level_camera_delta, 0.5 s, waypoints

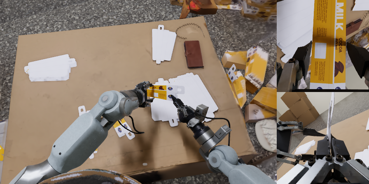R 137 844 409, -55 0 84, 69 56 46, 3. L 62 888 450, 49 70 52, -4 -58 81, 53. Camera 1051, 0 89 45, 100 0 0

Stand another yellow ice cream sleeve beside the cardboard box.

R500499500500500500497 L483484487500500500517
